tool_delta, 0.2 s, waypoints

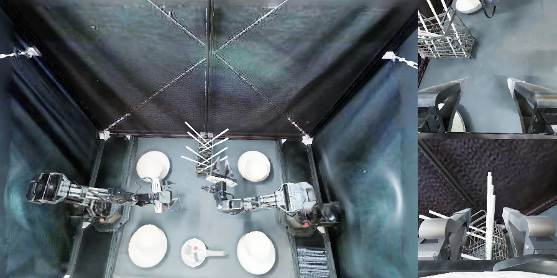R 88 1038 409, 2 9 100, 82 57 -7, 40. L -138 1133 286, 67 65 35, 13 36 -92, 62. Camera 1248, 2 89 45, 100 -2 0

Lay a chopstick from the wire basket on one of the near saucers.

R502499513500500502495
